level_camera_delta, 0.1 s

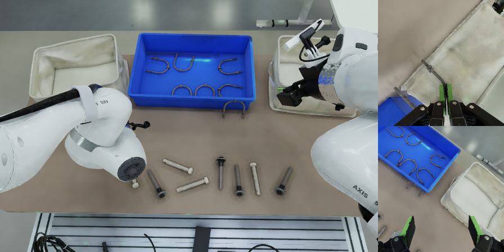R 242 562 441, -14 75 64, 81 -28 51, 86. L -286 775 513, -44 46 77, -72 -70 0, 5. Camera 853, -2 87 49, 100 2 0

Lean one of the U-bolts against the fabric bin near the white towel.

R500500500500500500501 L500502505499499498495
